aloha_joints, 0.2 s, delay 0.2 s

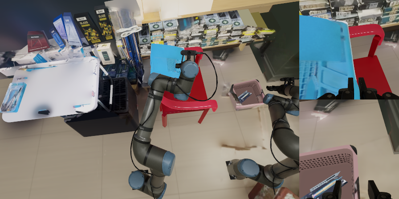R joints -119 -103 -104 -31 111 -20, 562 -736 251, 62 6 -78, -3 -99 -10, 42. L joints -118 -111 -40 -80 101 -12, 618 -37 619, 65 -14 -75, -21 -98 0, 11. Camera -21 171 1516, 43 4 -90, -10 -99 -9
[-2.059, -1.945, -0.700, -1.391, 1.764, -0.213, 0.12, -2.075, -1.799, -1.821, -0.544, 1.936, -0.341, 0.48]

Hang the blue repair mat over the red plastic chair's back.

[-1.969, -2.049, -0.572, -1.746, 1.637, -0.142, 0.00, -2.075, -1.799, -1.821, -0.544, 1.936, -0.341, 0.48]
